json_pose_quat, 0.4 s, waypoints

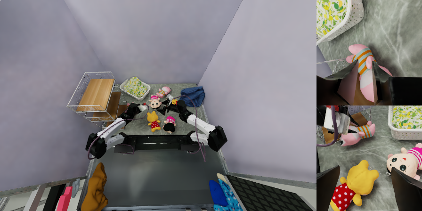R 252 -28 249, 43 89 -12, 89 -44 -10, 86. L 294 203 153, 79 -22 -57, -60 -50 -63, 25. Camera -174 10 971, 52 -2 -86, -2 -100 1
{"right": {"position": [0.252, -0.028, 0.249], "rotation": [0.381, -0.654, -0.365, -0.542], "gripper": 0.086}, "left": {"position": [0.294, 0.203, 0.153], "rotation": [0.137, -0.746, 0.481, -0.440], "gripper": 0.025}}

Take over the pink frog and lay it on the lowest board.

{"right": {"position": [0.253, -0.028, 0.252], "rotation": [0.383, -0.653, -0.361, -0.545]}, "left": {"position": [0.300, 0.225, 0.113], "rotation": [0.223, -0.797, 0.351, -0.438], "gripper": 0.041}}
